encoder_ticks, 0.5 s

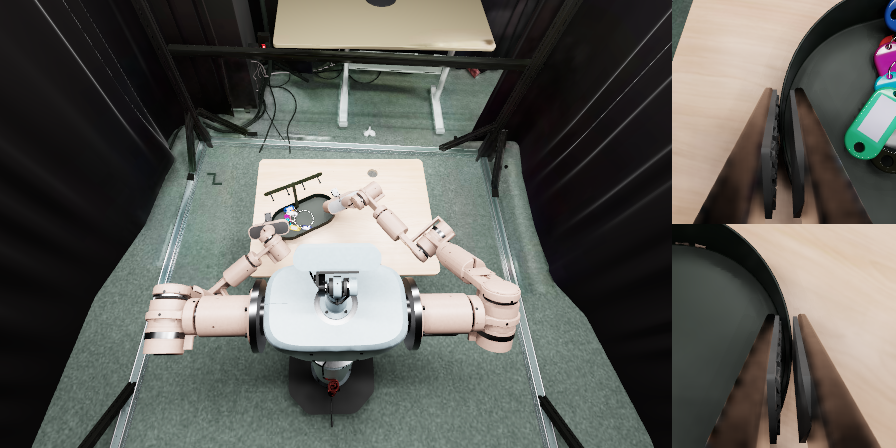R joints -46 100 50 -48 14 55 11, 615 -10 41, 51 25 -82, 46 -89 2, 5. L joints -97 -91 143 -102 26 92 -61, 499 255 43, 55 11 -83, 20 -98 1, 5. Camera -191 16 1357, 47 -2 -88, -2 -100 2
1527,3187,2619,1501,2204,2675,2169,5,940,1010,3678,882,2339,3091,1354,5

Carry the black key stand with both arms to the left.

1538,3212,2622,1552,2201,2643,2164,0,951,1029,3673,868,2344,3085,1353,0
